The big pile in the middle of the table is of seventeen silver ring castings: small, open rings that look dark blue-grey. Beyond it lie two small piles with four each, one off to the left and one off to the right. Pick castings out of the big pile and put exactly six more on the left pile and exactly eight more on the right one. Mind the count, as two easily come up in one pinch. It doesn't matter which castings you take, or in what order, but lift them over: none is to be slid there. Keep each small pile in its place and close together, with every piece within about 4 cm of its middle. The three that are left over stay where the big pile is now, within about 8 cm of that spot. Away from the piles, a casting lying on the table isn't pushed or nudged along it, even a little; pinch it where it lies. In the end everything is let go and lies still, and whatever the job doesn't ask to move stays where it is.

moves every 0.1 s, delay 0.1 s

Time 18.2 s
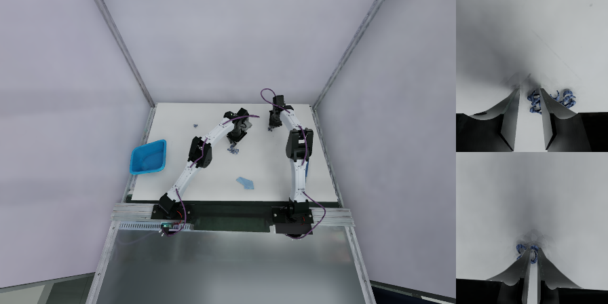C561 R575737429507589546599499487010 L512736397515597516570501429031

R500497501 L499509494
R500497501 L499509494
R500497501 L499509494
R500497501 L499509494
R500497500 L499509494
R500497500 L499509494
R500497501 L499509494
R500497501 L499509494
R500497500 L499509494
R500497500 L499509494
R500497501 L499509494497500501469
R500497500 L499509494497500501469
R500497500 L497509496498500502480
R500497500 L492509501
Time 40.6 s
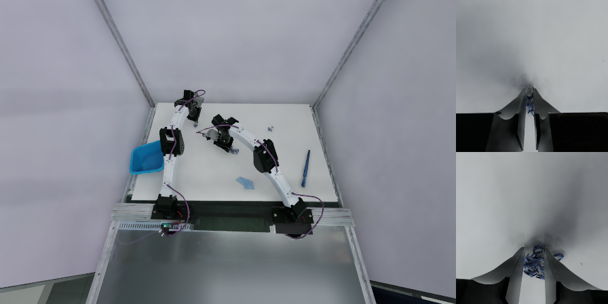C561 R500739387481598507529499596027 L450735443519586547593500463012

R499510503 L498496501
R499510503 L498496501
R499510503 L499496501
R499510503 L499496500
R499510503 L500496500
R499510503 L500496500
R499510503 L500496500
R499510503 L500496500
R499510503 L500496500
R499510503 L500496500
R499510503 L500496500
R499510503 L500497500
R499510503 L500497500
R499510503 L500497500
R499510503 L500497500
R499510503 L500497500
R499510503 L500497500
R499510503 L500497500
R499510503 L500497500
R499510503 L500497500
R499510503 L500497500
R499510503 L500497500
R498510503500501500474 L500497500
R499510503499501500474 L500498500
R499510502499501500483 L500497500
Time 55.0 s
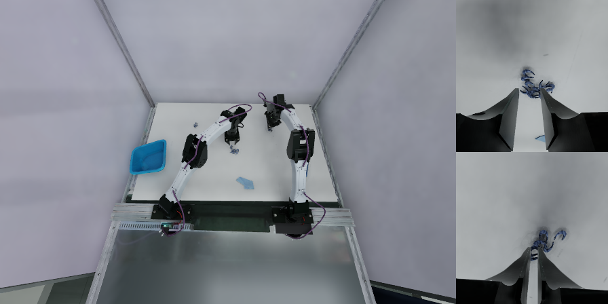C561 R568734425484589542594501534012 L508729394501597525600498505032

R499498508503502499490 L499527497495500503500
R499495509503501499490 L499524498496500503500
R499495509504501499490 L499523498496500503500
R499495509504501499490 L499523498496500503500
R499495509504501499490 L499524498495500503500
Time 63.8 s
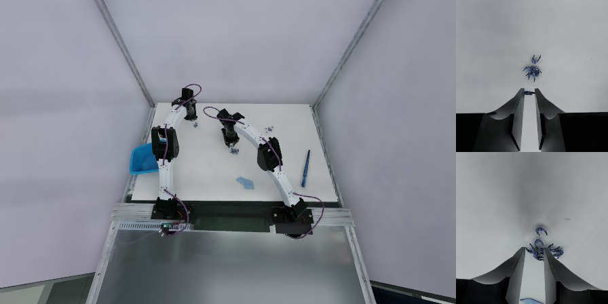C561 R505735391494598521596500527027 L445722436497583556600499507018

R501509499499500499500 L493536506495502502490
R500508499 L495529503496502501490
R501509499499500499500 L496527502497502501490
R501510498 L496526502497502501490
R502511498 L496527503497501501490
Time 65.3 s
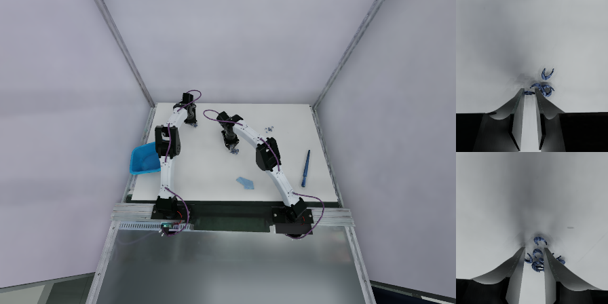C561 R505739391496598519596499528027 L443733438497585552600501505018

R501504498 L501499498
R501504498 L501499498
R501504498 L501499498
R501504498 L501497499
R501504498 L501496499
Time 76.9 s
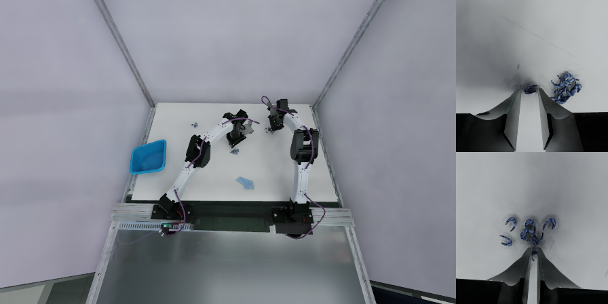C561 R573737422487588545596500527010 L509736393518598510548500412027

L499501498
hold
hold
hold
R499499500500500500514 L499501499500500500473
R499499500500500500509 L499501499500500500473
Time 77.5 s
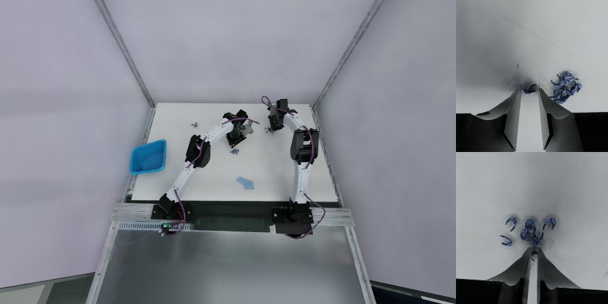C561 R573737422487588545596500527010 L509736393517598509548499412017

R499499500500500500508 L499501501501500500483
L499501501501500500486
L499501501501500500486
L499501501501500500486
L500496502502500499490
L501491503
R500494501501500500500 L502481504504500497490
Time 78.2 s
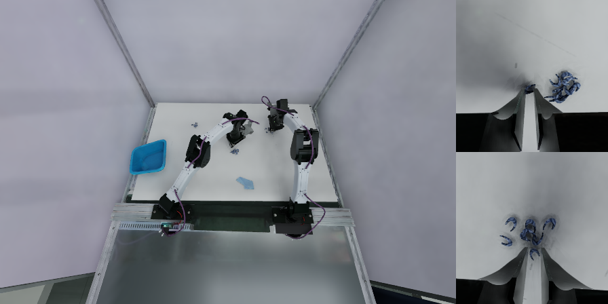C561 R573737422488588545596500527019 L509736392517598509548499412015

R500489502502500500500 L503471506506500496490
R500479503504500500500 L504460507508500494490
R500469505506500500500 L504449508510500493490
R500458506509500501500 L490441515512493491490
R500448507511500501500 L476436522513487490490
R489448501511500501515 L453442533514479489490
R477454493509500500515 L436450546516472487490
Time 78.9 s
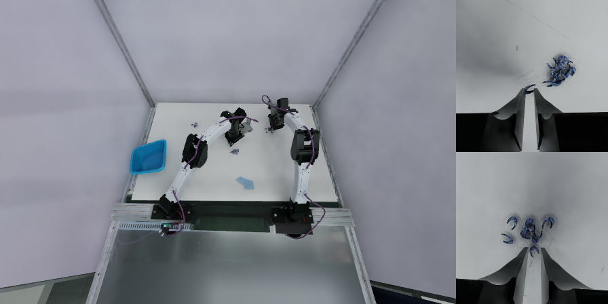C561 R573731423488586549596499527022 L504727392520597513553501415015

R463468482506500500511 L423463554517467486490
R449479476505500501500 L422470556518466486490
R443484474504495500500 L427474556519467486490
R444483475504492499500 L432475555520469486490
R447479479505481496500 L433477554519473488490
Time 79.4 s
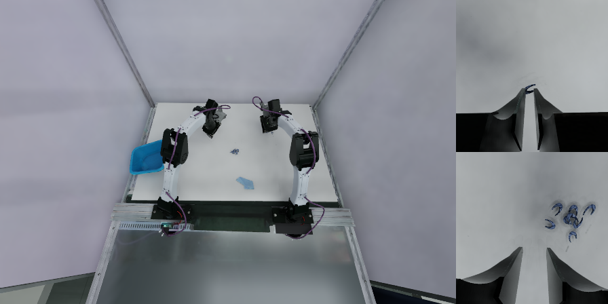C561 R555728412486587547594498533033 L472726407519594529583501444015

R449479479504471493500 L431479554519477489490
R449481476503459490500 L437480550517485491490
R449484471500451487500 L443484545514492493490
R448484470499444485500 L461486535511497496490
R445484471498440485500 L477488529509501497490
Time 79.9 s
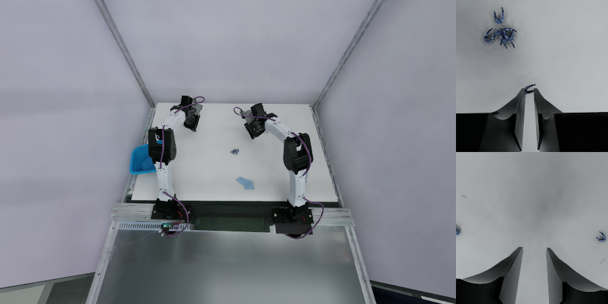C561 R536726403478590538571488569033 L446726420517589542594498465015

R445494470496437485500 L491488524509503498490
R448507464493437482500 L499486520509503499490
R451515460491439482500 L500483518509503499490
R453515459491441482500 L500483518509502499490
R458511462492447484500 L499482518509501499490
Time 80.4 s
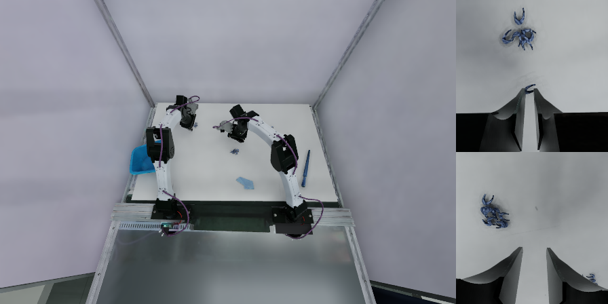C561 R514726395475596516505484599033 L444728421519589541593498463015

R464509465492451486500 L500483518509501499490
R478506472493466490500 L500483517508501499490
R489504479494479493500 L499486513507501500490
R500502485495490495500 L499490508504500500490
R502498491497495497500 L498496502
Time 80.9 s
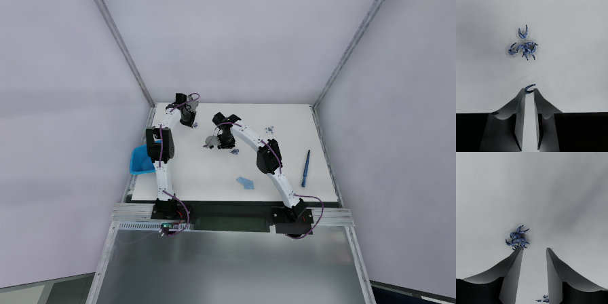C561 R502729387482598502465492593033 L445724426520586548592500462015

R502498495498497499500 L498498499
R502498497498497499500 L498498499
R502498497498498499500 L498498499
R502498497498498499500 L498498499
R502499498 L499498499
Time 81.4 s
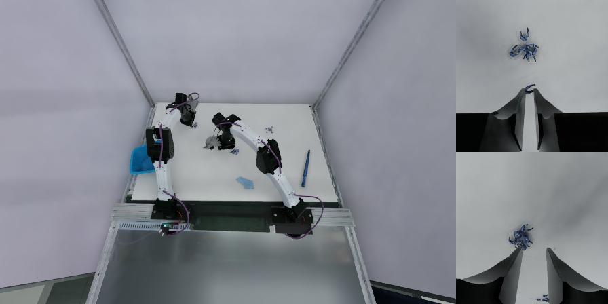C561 R503728386483599501463492593033 L444724426520586548592500462015

R501501498 L499498499
R501502498 L500498499
R499501498 L500498499
L500498499
L500498499
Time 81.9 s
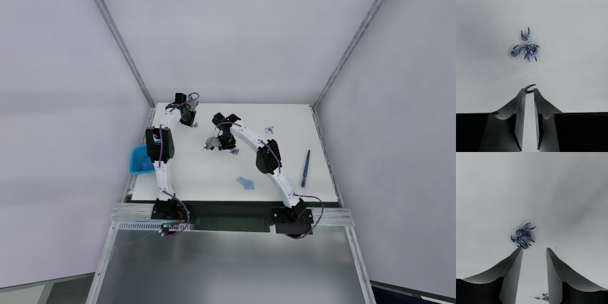C561 R503728386484599500462494592033 L444724426520586548592500462015

L500498499
L500499499
hold
hold
R498505498499499500506 L501501502
R497510496498499499506 L502504505
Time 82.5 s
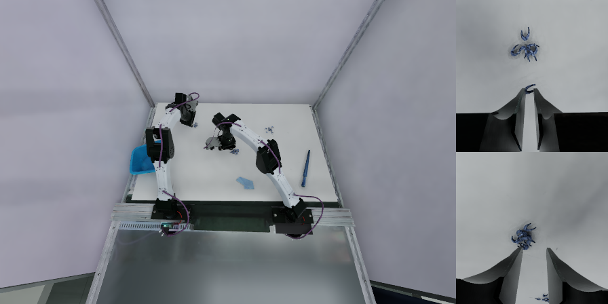C561 R503728385484599499462494592034 L444724426520586547592499462015

R497515495498499498505 L504508508
R498520494497499497500 L506515511
R498520494497499497500 L507525509
R499519494497499497500 L506535508497500500490
R499518495497499497500 L505540505496500501490
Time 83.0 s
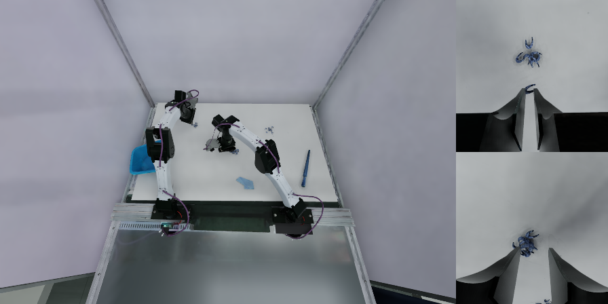C561 R503733384486599496462498592039 L445722429520584550593500462015

R499516495498499497500 L505539505
R499513496 L505534505
R499509496 L505530504
R498507497499499499500 L505529502
R499507497 L505529500
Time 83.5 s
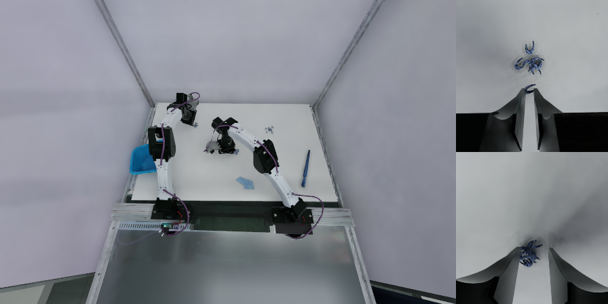C561 R503737384488599494462501592039 L445727431520584550593500462015

R499508496 L505530498497500500490
R499507496 L505531496496500500490
R499505497 L505532494495500501490
R499505497 L505532493495500501490
R499505496 L505532493495500501490
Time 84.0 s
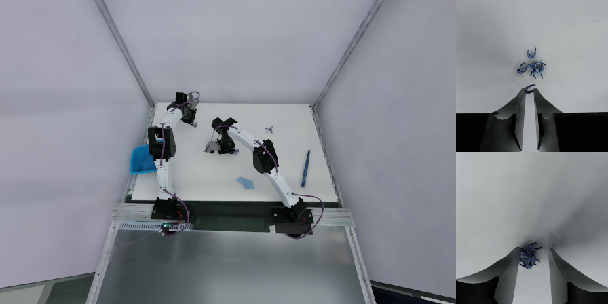C561 R504738384488599493462502592039 L445727432520583552593501462015

R499505496 L504530493495500501490
R499505497 L503520495496500500490
R500505497 L501507499
R500503498 L500496502
R501502499 L499496502
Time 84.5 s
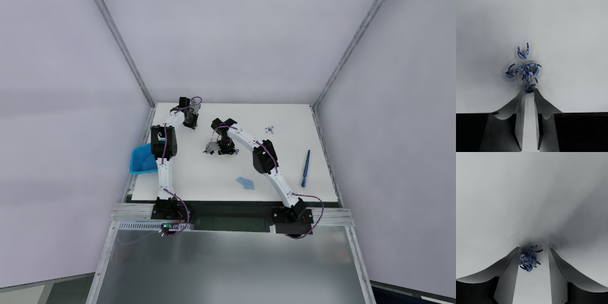C561 R503739383489599493461502592039 L446735430520586547593500462015

R501502499 L499496501
R501502499 L499497500
R501502499 L499497500
R501502499 L499497500
R501502499 L499497500
R501502499 L499497500
R501502499 L500497500
R501502499 L500497500
R501502499 L501497500
R501502499 L500497500
R501502499 L501497500
R501502499 L500497500
R501502499 L501497500
R501502499 L500497500
R501502499 L500497500
R501502499 L500497500
R501502499 L501497501
R501502499 L501497501
R501502499 L501497501
R501502499499500499462 L500497502501500500514
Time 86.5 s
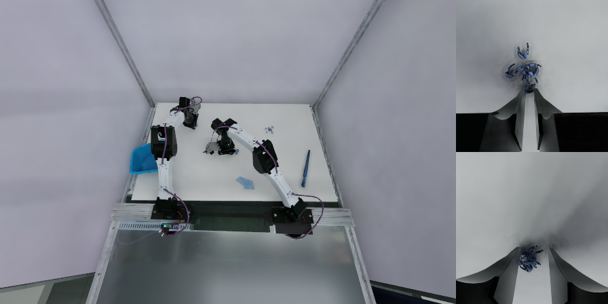C561 R503739383489599493461502592039 L446735430520586547593499462015

R501502499499500499462 L500497502501500500509
R502502498499500499474 L500497502501500500508
R502502498499500499483 L500497501
R502502499499500499483 L500497502
R502502498499500499483 L500497501
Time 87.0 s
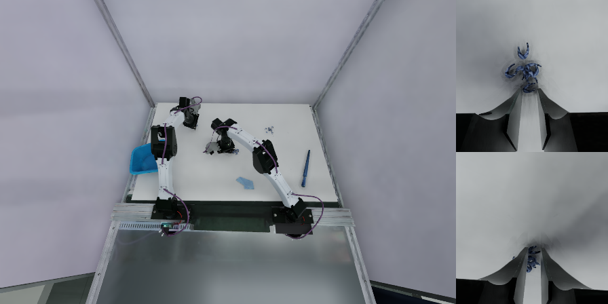C561 R503739383488599494461501592019 L446735430520586547593499462024

R501497500500500500490 L500497502
R499492501501500501490 L500497502
R498482503503500503490 L500497501
R497472504505500504490 L501498501
R496461505507500506490 L501492502502500500500
R495450507509500508490 L500487503503500500500
R506443512509512510490 L500477505505500500500
R517438518510523512490 L500468506507500500500
R537444525509537514490 L500461507509500499500
R550451536509548516490 L500457506509500499500
R560460545510557517490 L514467494507500500494
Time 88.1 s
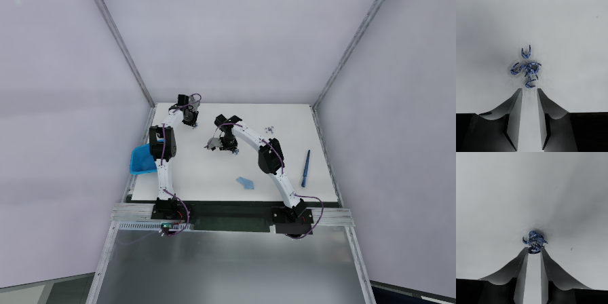C561 R511729383483599499482498598019 L446726432520582553593501462024

R559466549512562518490 L528479482504500500494
R555471547512563519490 L547493465
R552472546513564519490 L561505452
R552471549514563518490 L566511448494493500500
R555471550515563517490 L564511450491487500500
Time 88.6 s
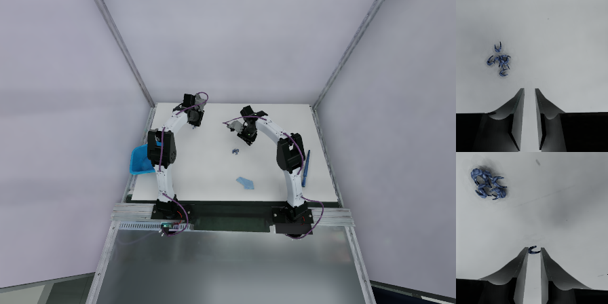C561 R536728393478596517552497585019 L464718418524581554591501458018

R558472551515559515490 L559509453487478500500
R561473550515555514490 L553514447482473500500
R562476550514542511490 L551516444478469501500
R563478548514531508490 L551515446477467501500
R557481544513519505490 L551524446475467502500
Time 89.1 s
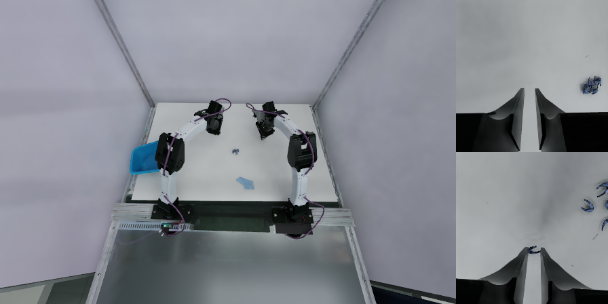C561 R560729404484593534591501541019 L492714401519586547597491477018

R550485542512510503490 L549539441472467504500
R534486537510505502490 L540547442471469506500
R523486533510502502490 L534546446473471507500
R512483527510500501490 L519537460479477508500
R507479522510500501490 L508530472485482508500
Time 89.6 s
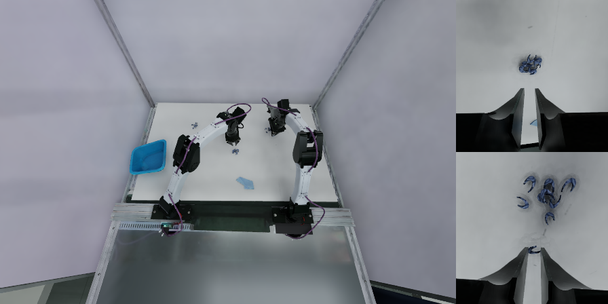C561 R572732410485592536595502532019 L514720385511596527599487508018

R506478522510500500490 L497525482489488507500
R506478521510501500490 L493523488492493507500
R507478521510501500490 L492523491494496507500
R506479521510501500490 L493523492495498507500
R506480519509501500490 L494523493495498506500
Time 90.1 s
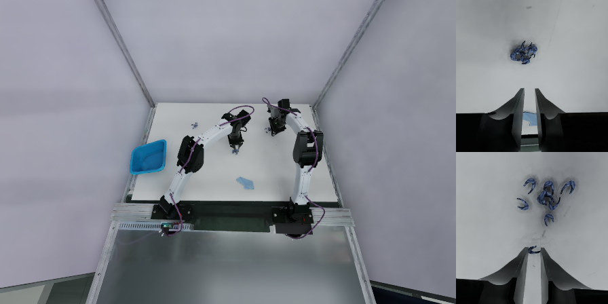C561 R572730412485591538594502533019 L514720382508597523598488517018

R505485515507501500490 L494523493495499506500
R503490508504501500490 L494522494495499506500
R501495503 L494518494496499505500
R500497500 L496510496498500504500
R500497500 L497501499
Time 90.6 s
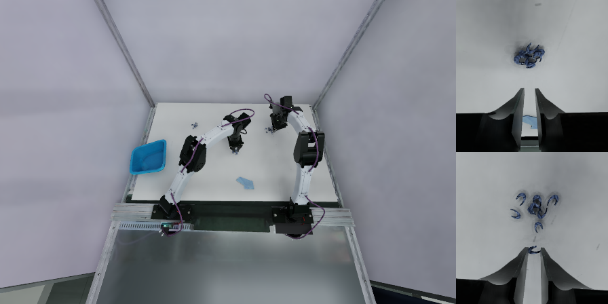C561 R574727416485589543595500533019 L513726381503598518598494519018

R500497500 L498498500
R500497500 L498498501
R500498499 L498498502
L499498501
L499498501
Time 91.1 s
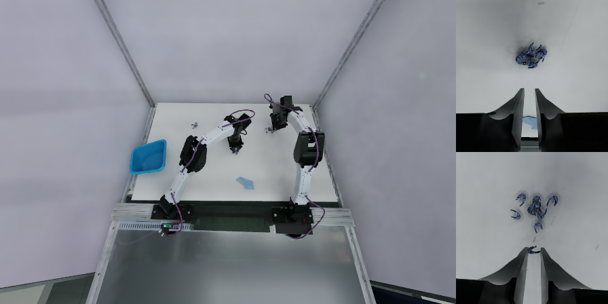C561 R574727416485589544595500533019 L513726380502598519598495519018

L499498501
hold
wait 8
L502498501501512500519
L504498503503523500519
L507497506504538501514
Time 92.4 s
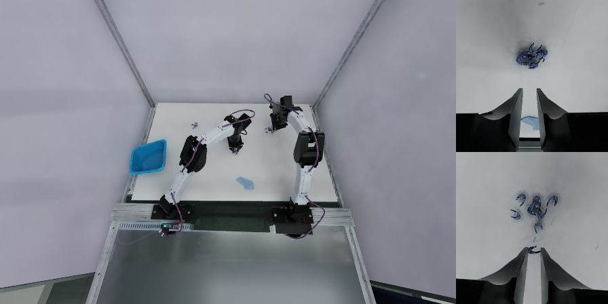C561 R574727416485589544595500533019 L513726380502598519599496513036

L512497510505548500500
L517496513506556499500
L521498515506562499500
L522505513505565500500
L522509511505566501500
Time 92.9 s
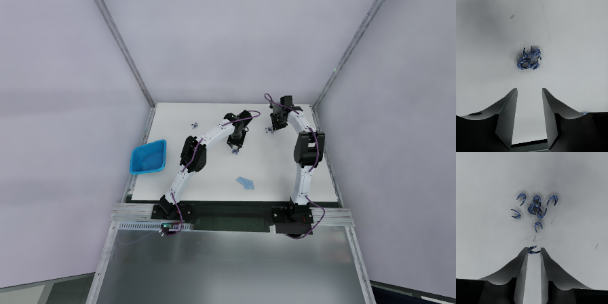C561 R574726416485589544595500533019 L514723384512597522590500456037

R500502499 L520509507504563501500
L518507505503560501500
L516505503502548500500
L515506501501537499500
L512509497499524499500
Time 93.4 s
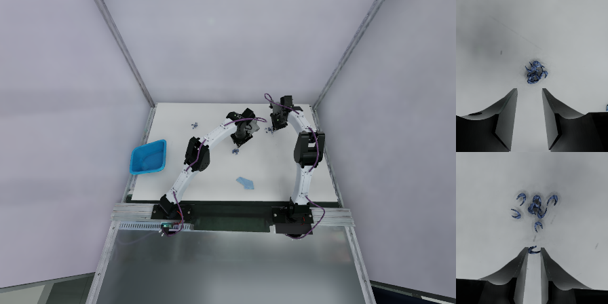C561 R574726416485589544595500533019 L517723387521596518548506412037

L511509496498515499500
L512509496497509498500
L512509496497506498500
L512509496497504497500
L512508495497503497500
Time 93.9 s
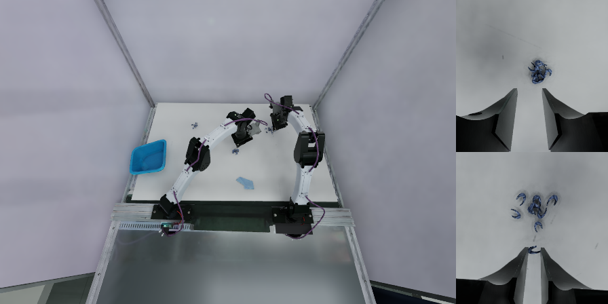C561 R574726416485589544595500532019 L517723387521597515538506408037

L511507496497503497500
L509505498498502498500
L505502499
hold
L498498500
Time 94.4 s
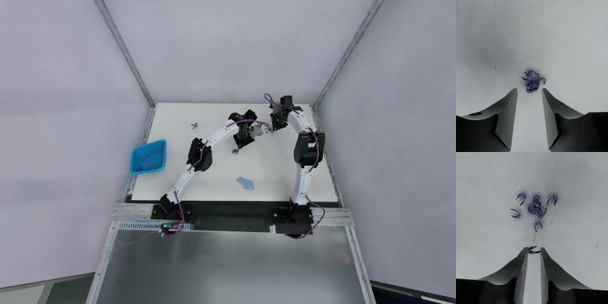C561 R574726416485589544595500532019 L520725386524596512536503407037

L498498500
L498498500
L498498500
L499498501
L499498501
L499498501
L499498501
L499498501
L499498501
L499498501
L499498501
L499498501
L499498501
L499498501
R498502504 L502501502
R495503508 L505503503501500499500
R493507513 L507507503
R492511518 L509511504
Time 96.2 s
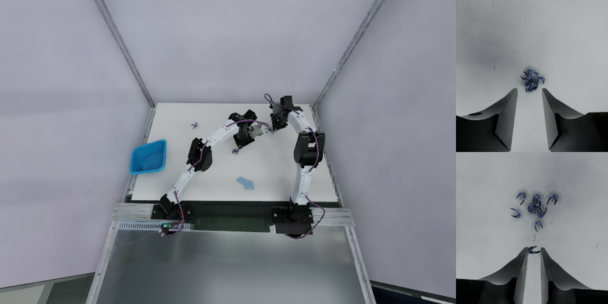C561 R574726416485589544595500532019 L519726385524597512536503407037

R490516520 L508516503500500500500
R489523518 L507522502499501501500
R491525513 L506526501498501502500
R493522512 L505529500497501503500
R495517510 L505527500498500503500
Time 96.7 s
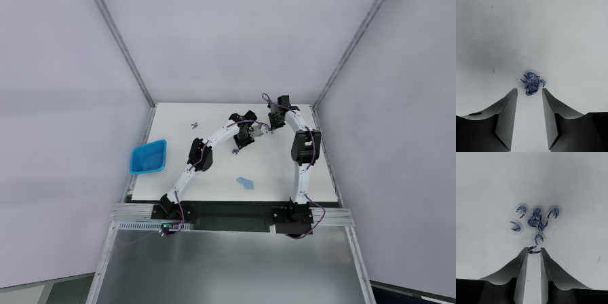C561 R572731419485589543595500532019 L520729386523597511536502407037

R496514511 L504524499498500502500
R496513511 L502520497498500502500
R496514510 L502519498498501502500
R496515508 L502520497498501503500
R496515507 L502521496497501503500
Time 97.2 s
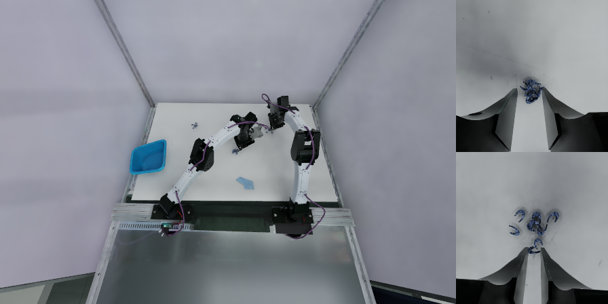C561 R572731421485588544595499532019 L520731386522597510536502407037

R496516506 L501521497497500503500
R496516505 L502520497498500503500
R496516505 L502516497
R496514504 L502513497
R497507504 L502513497
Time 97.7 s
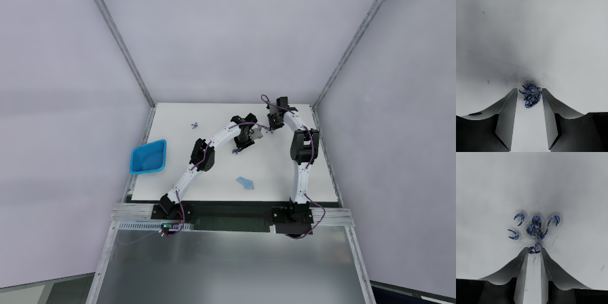C561 R571736421485589543595500532019 L520733386521597509536501407037

R499498505 L502513497
R500495504 L502513497
R501495503 L502512497
R501496502 L501511498
R501497501 L500508500
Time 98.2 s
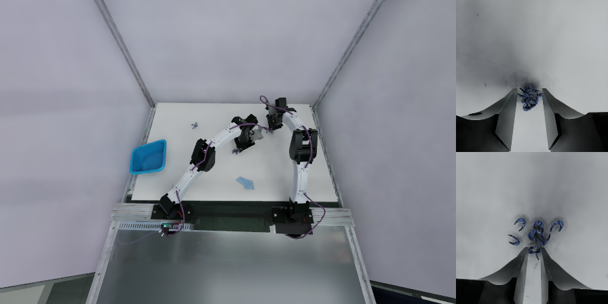C561 R571736422485589543595500532019 L520736385519598508535501406037

R501497501 L500502502
R501498501 L500501502
R501498501 L500501502
L500501502
L501501502
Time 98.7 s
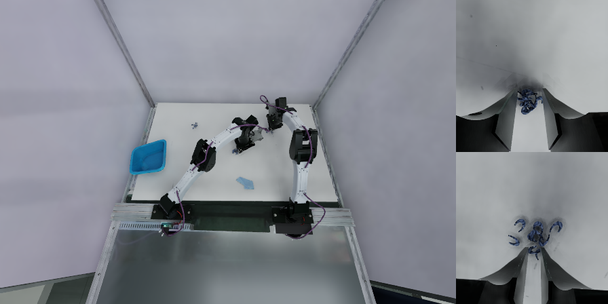C561 R571735422485589544595500532019 L520736384519598508535501406037

L501501502
L501501502
R500500499500500500514 L500501502500500499463
R500500499500500500509 L500501502500500499463
R500500499500500500508 L500501502500500500475
L499501499499500500488
L499501499499500500488
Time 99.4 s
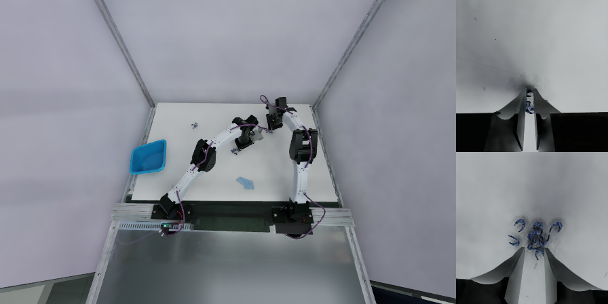C561 R571735422485589544595500532027 L521736385519598509535501406013

L499501499499500500488
L500496500500500499490
L501491501501500498490
L502481502502500497490
L503471503504500495490
R500495500501500500500 L504460504506500493490
R500490500502500500500 L505450505507500492490
R500480501504500500500 L490442512509494490490
R500470503506500500500 L475437519509487489490
R500460503509500500500 L452440528510479488490
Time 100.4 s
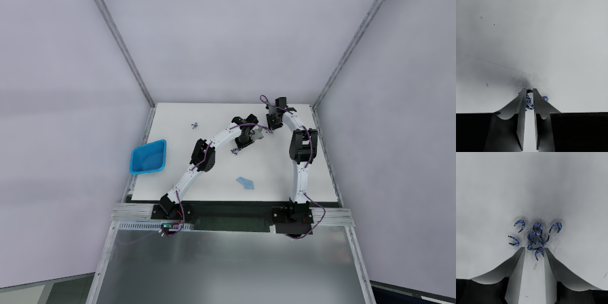C561 R571735423485588544595500532027 L519732385521597510537502407013

R500450504511500501500 L436444542512473487490
R487458495509500501500 L426457547513468486490
R473473486506500500500 L425467548513467487490
R454489473502501500500 L428475546513467487490
R439498465499502500500 L432476546514468487490
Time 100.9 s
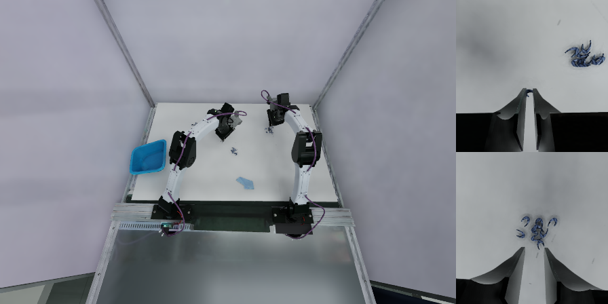C561 R566724421485584552595497532027 L490724400523594526570503428013

R433498463495511502500 L432478545514469488490
R435493464492521503500 L430477546514470489490
R441491465488531504500 L429478546513476490490
R445493461483538504500 L428480544512482492490
R446498462480542504500 L436484538510490494490
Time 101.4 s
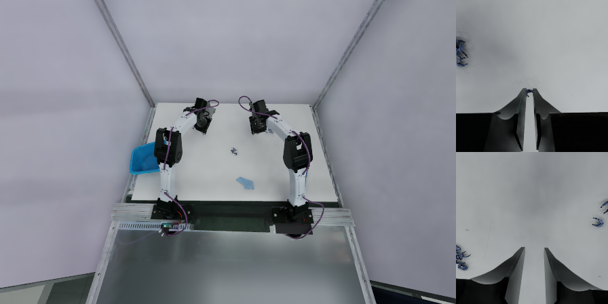C561 R537722408489588546599504517027 L460725416518589541591501459013

R447514458475544503500 L445490533508496495490
R456529453471542501500 L465492526507502497490
R464533451471540500500 L480493522506505498490
R480525459477531498500 L495491514505506499490
R491516469483524497500 L502486511505505499490
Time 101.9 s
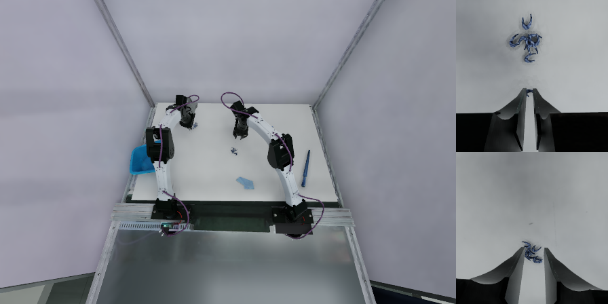C561 R514727397497596527596510473027 L443728424517588545594499466013

R501508479489515496500 L504483509505504499490
R504505486492509497500 L504484508505503499490
R506506489494505496500 L503485506504503499490
R505506490495502496500 L503487505504503499490
R505506491495501496500 L503487505504503499490
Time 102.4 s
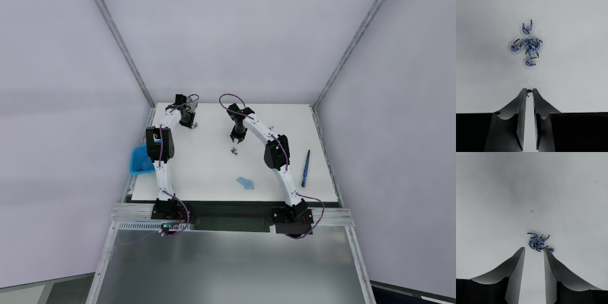C561 R513727394500598521591509461027 L443726425518587546593499464013

R504506492495500496500 L502489504503502499490
R504506493496500497500 L501490503
R503505494497500497500 L500491503
R503503495 L501494501
R502502497 L500495500
